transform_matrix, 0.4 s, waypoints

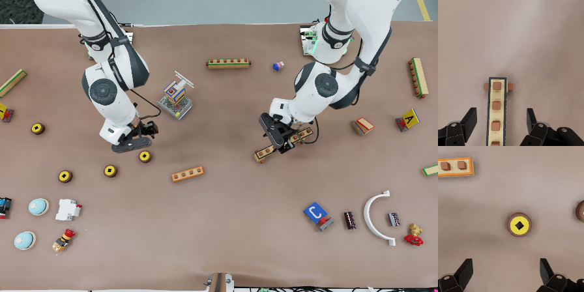R 491 -279 120, -3 -2 -100, 26 -97 1, 86. L 498 213 103, 10 -27 -96, -89 -45 4, 66. Camera 861 37 1038, -35 -2 -94, -1 100 -2
right matrix: 0.966 0.257 -0.027 0.491 0.257 -0.966 -0.016 -0.279 -0.030 0.008 -1.000 0.120; gripper: 0.086
left matrix: 0.441 -0.892 0.099 0.498 -0.850 -0.450 -0.274 0.213 0.289 0.037 -0.957 0.103; gripper: 0.066

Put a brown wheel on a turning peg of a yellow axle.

right matrix: 0.978 0.207 -0.006 0.515 0.207 -0.978 -0.005 -0.291 -0.007 0.004 -1.000 0.087
left matrix: 0.429 -0.896 0.118 0.505 -0.866 -0.444 -0.230 0.223 0.259 -0.003 -0.966 0.104
